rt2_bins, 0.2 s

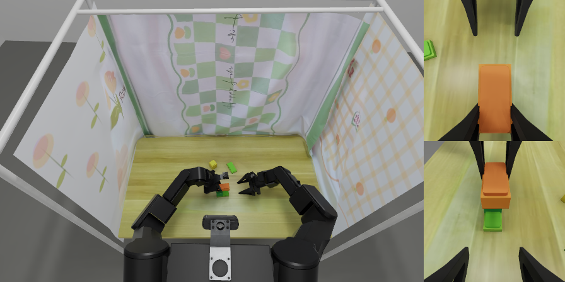R 425 -102 59, -8 86 -50, 100 10 0, 52. L 415 3 83, 6 -53 -85, -99 -11 0, 28. Camera -99 4 1249, 56 3 -83, 2 -100 -2

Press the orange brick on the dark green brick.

0 128 128 128 128 128 128 117 127 129 125 128 128 128 207
